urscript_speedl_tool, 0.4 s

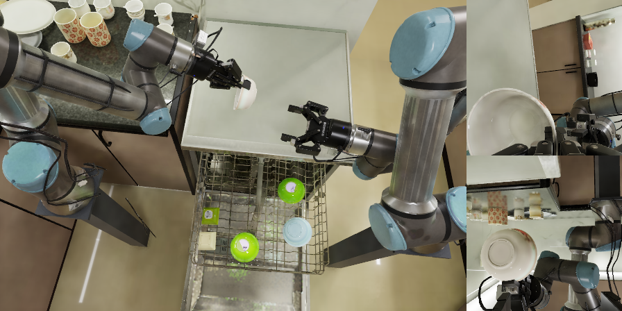R 151 716 423, -96 1 27, -27 -1 -96, 87. L 47 699 526, 87 47 -11, 46 -88 -16, 6. Camera 940, 2 91 41, 100 -2 0

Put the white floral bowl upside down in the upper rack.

speedl(in_tool([0.000, 0.000, 0.000, 0.00, 0.00, 0.00]), a=5) # right
rq_move(1) # right
speedl(in_tool([-0.074, 0.052, 0.026, -0.19, -0.14, -0.05]), a=5) # left
rq_move(254) # left
